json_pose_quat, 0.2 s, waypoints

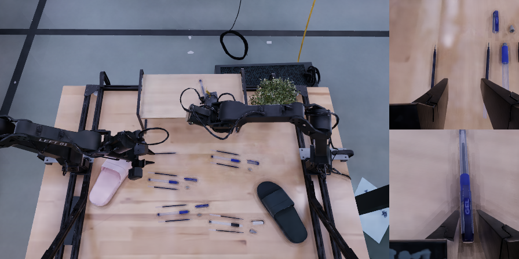R 186 -38 162, 69 14 -71, 21 -98 2, 14. L 13 172 83, 4 -68 -73, -100 -5 0, 28. Camera -300 20 1051, 41 -1 -91, 0 -100 1
{"right": {"position": [0.186, -0.038, 0.162], "rotation": [0.034, -0.918, -0.102, -0.382], "gripper": 0.014}, "left": {"position": [0.013, 0.172, 0.083], "rotation": [0.252, 0.673, -0.641, 0.267], "gripper": 0.028}}

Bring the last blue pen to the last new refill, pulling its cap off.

{"right": {"position": [0.186, -0.038, 0.166], "rotation": [0.036, -0.915, -0.099, -0.389], "gripper": 0.000}, "left": {"rotation": [0.252, 0.674, -0.641, 0.267]}}
